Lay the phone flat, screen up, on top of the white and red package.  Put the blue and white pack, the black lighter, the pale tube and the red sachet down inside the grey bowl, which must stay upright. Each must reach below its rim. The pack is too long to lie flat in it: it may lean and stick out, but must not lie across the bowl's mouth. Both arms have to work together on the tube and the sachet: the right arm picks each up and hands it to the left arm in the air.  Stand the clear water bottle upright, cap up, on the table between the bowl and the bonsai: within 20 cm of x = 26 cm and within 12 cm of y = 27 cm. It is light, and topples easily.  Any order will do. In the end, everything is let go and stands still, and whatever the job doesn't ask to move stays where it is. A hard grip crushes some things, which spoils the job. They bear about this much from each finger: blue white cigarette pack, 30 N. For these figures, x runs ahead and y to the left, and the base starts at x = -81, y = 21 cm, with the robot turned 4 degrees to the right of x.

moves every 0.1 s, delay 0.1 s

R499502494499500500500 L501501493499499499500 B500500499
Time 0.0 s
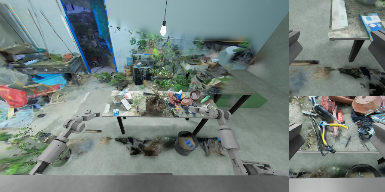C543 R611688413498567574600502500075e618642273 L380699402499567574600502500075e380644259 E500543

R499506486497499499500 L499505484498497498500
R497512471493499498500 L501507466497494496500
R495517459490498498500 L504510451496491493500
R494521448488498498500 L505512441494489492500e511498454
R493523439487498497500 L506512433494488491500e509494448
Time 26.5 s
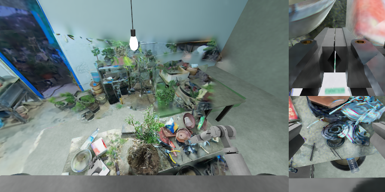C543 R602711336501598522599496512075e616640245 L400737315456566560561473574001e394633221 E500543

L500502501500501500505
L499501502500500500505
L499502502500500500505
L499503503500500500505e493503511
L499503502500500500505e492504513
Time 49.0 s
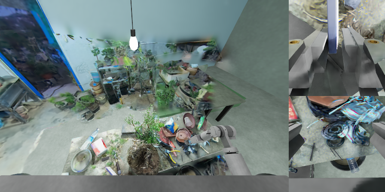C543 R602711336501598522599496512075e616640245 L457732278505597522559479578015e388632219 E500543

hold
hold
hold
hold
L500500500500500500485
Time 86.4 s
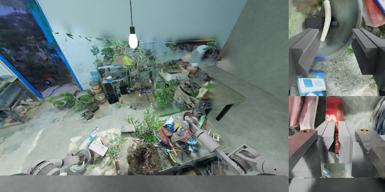C543 R570743345497600504595501531003e612642279 L382715302497596529592491538039e369625202 E500543

R508501497500511499500
R506501497500509499500
R503495498500505500505
R501489500501502500505
R500491501506501501510
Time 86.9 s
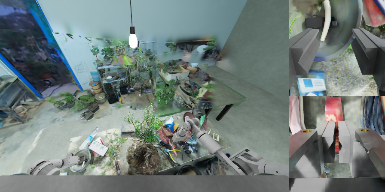C543 R572741344498600505598501518005e614643274 L382715302497596529592491538039e369625202 E500543

R499495502510500502509
R499496503516500503522
R498495505522500504518
R498497503522500504512
R499497502520500503500
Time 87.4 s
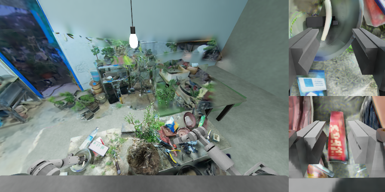C543 R572739347493593536598501517028e620644257 L382715302497596529592491538039e369625202 E500543

R499497501515500502500
R500499500509499501500
R500500500504500501500
hold
hold
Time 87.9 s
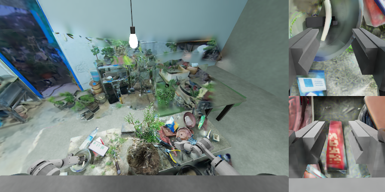C543 R572738348491586550598500518028e623643245 L382715302497596529592491538039e369625202 E500543

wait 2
R500501500
R499503501500501500500
R498502502500502500500
R499503501
R499503502
R499503502
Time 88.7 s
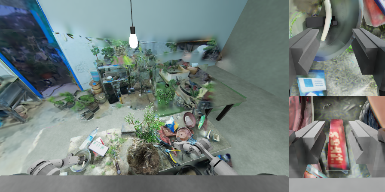C543 R571739348492586550599500516028e622644245 L382715302497596529592491538039e369625202 E500543

R500503502500501500500
R500504502
R499502501
R500501502
R500503502
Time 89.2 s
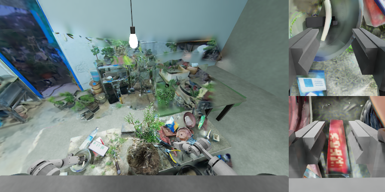C543 R571741349492586550599500515028e621644246 L382715302497596529592491538039e369625202 E500543

R499504502
R499503502
R500503502
R500503503
R500502502
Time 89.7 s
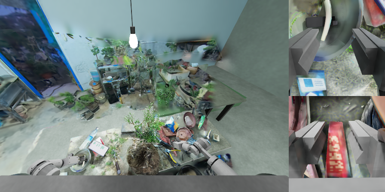C543 R571743350492586550599500515028e620644247 L382715302497596529592491538039e369625202 E500543

R500500501500500500484
R500500500500500500484
R500500500500500500489
hold
hold
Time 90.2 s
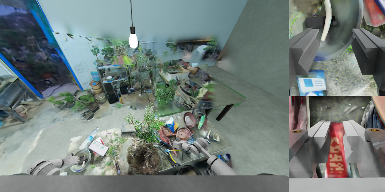C543 R571743350492586551599500515014e620644247 L382715302497596529592491538039e368625202 E500543

hold
R500494500 L507498499500501498500
R500487502 L513497499500503496500
R500478503 L528494496500506491500e479492501
R501473502 L541491494500508487500e473489501
R502464490 L555488491500512482492
R503458480 L566485489501514478492
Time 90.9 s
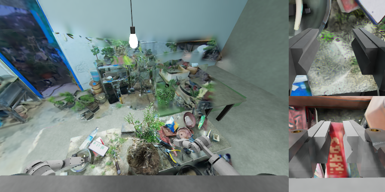C543 R570730350492586551599501515014e622643244 L401711299521594528592472526038e360623203 E500543

R499455471499501504500 L570483488501514478493
R494453468499502507500 L570483488500513479500
R483457465499504514500 L569483490500511481500
R472459462499505521500 L570482490501510483500
R464468461499506524500 L569481490501509487500
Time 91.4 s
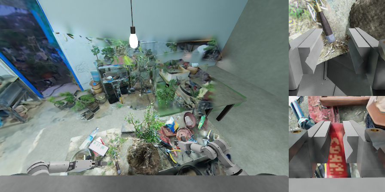C543 R564706333477583550597521510014e627638227 L438702293559578520579439504031e354623208 E500543

R457473460499506525500 L570480490500507488500
R452482459498506523500 L571479491500505491500
R449488461499505521500e489480458 L568480490500504494500
R446492460499505520500e487481462 L570478490501503496500
R447496460498505518500 L570477491501502497500
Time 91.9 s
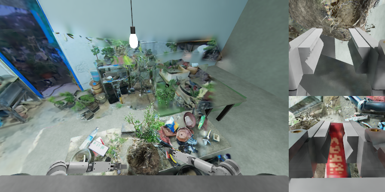C543 R539697313450568554581559500014e628629207 L475692288571569514570428497031e369631213 E500543

R455497468499503515500 L567480491e541511509
R462497474500503513500 L564482492500501498500e534511515
R474498482500502509500 L552495497
R484499489499501505500 L542507500
R493499496e496498497 L527511502e505508521
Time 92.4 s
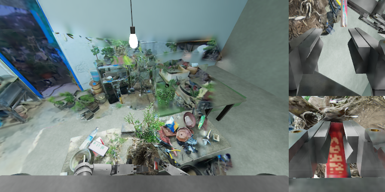C543 R521696300440558555567574496014e626626200 L505688284573567513568427496031e388636217 E500543

R499499499 L515510503e491510525
L505506502
hold
hold
hold
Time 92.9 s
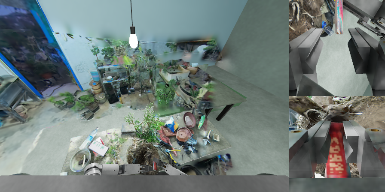C543 R520696300439557555566575495014e625625200 L510690285574566513567426496031e389639224 E500543

L506502503
L512505505
L514509506e497508526
L517511506e495509531
L513512505
L511508503
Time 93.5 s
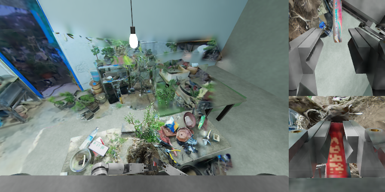C543 R520696300439557555566575495014e625625200 L516696287573567513568427496031e389641232 E500543

L505504501500501499469e494503516
L501500500500500499469e488503519
L500500500500500500481
hold
hold
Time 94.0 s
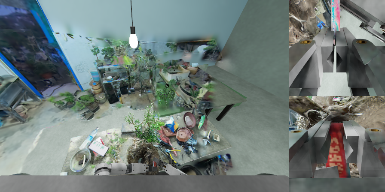C543 R520696300439557555566575496014e625625200 L518696287574566512567426496002e388642237 E500543

hold
hold
R500500500500500500519
R500500500500500500519
R504496496500500500514 Le493501512
R508492492 Le492502515
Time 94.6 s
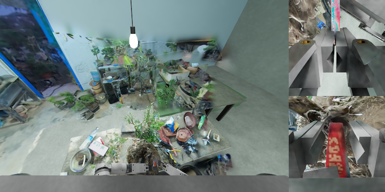C543 R521696299439557555566575495032e627624199 L519696287574566512567426497002e388642238 E500543

R517487487499500499506
R524483482499499498506
R530494488495497493508 L495495499
R532506496491494488505 L490490498e483500513
R540513502489492483514 L477482497e474498509
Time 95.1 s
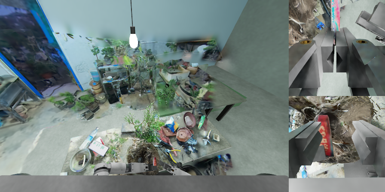C543 R534692293443567547574567493039e630621197 L517693287575565513566425497002e383642240 E500543

R545517504487490480512e482525526 L466476496
R547518507485490479509e479535542 L451483498499497503498
R547518508485490478500 L439492501497494506498
R541516505487490481500 L431504504495492507498
R536514505488491484500 L427511507495491508498
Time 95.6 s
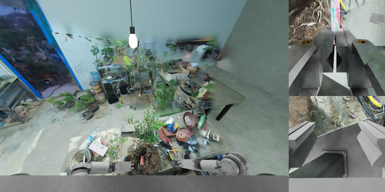C543 R557702295467593518594534496050e624633214 L490686288570570516571429503002e366637235 E500543

R525509506492494488500 L424513508495490509498e461480479
R515505502496497493500 L427513508495490508498e465475479
R506501503499498497500 L426514508494490508498
R502499501 L426512508495490508498
L426511509495490508498
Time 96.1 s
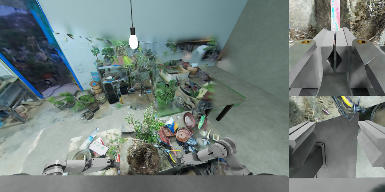C543 R565706297479597508598521500050e622639228 L450696293554582520579443523002e346626226 E500543

L427511508495491509498
L427513509495491508498e472475494
L429512510495491507498e475477495
L430514508495491506498
L433515508497493506498
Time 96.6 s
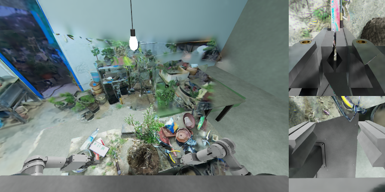C543 R568710294479597508598521500050e625641225 L414707296538590520580457541002e333614221 E500543

L433517507497495505498
L434517507497495504498
L441519507498495503498
L446521507499496502498
L465529505499498502498
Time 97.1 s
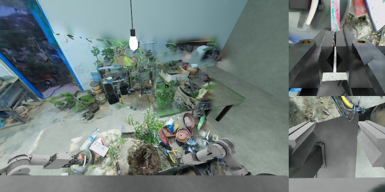C543 R568710294479597508598521500050e625641225 L381718299530593519580464549002e322603224 E500543

L483535504e505514508
L495537503e511521507
L501537502
L501526502
L503516503
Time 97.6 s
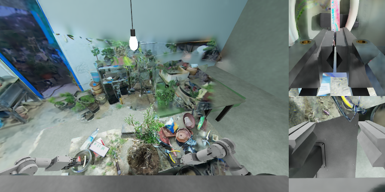C543 R568710294479597508598521500050e625641225 L374736299528594518580467549002e324607227 E500543

L502508503
L501501503
L501499503
L501499502
L501499502
L500499502
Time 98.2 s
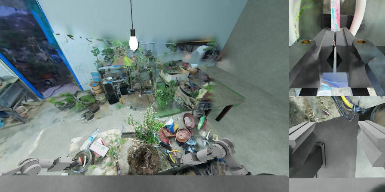C543 R568710294479597508598521500050e625641225 L375739299528594518580466549002e325609228 E500543

hold
hold
hold
hold
L500499500500499500522
L500499500500499500522
